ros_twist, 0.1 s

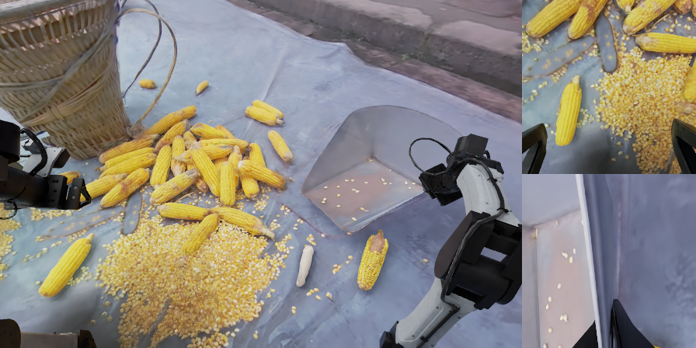R 415 -553 185, 51 -16 -85, -81 -43 -40, 3. L 277 399 305, 47 1 -88, 1 -100 -1, 98. Camera -119 -35 798, 70 -2 -72, -1 -100 2

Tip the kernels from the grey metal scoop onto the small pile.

right_twist: {linear: {x: -0.002, y: -0.003, z: 0.006}, angular: {x: 0.00, y: 0.00, z: 0.00}}
right_gripper: {position: 0.000}
left_twist: {linear: {x: 0.000, y: 0.000, z: 0.000}, angular: {x: 0.00, y: 0.00, z: 0.00}}
left_gripper: {position: 0.098}
